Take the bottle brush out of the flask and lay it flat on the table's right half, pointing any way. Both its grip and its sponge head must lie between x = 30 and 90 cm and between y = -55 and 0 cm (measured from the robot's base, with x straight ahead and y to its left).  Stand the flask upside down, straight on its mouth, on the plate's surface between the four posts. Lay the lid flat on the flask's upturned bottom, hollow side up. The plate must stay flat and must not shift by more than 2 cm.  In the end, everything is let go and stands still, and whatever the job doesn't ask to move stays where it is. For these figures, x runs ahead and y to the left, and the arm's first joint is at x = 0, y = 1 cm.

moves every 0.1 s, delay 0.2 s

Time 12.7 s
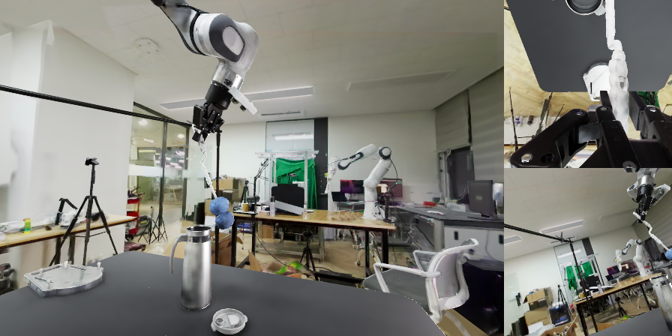C496 R458470405461591517464502407020e425403290

R522576447495493466490
R522580451495493468490
R521580455496492470490
R521581459496492472490
R521581461497492474490
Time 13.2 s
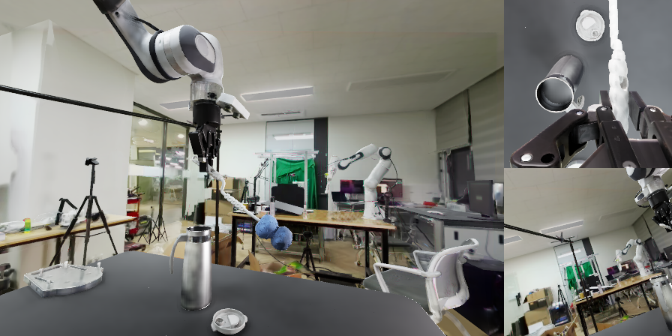C496 R470497385507600504474505404020e420399276

R521581464497492476490
R522583468497492478490
R521586472497492480490
R520589476497492482490
R519593480497493484490
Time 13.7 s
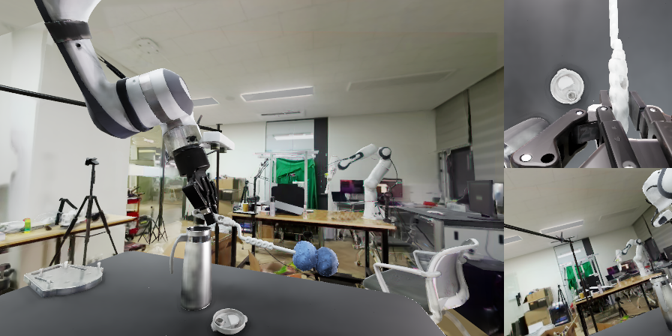C496 R479527369542591498486504401020e420400279

R518595483497493485490
R518598487498493486490
R518599491498493487490
R515594499499495492490
R513587504499497495490
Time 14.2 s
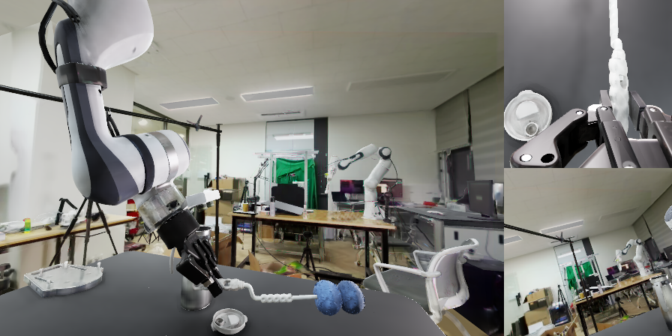C496 R486561356564577499498500400020e428411304

R512571508500499496490
R510558510
R508543510
R506531510
R505519508500499499529
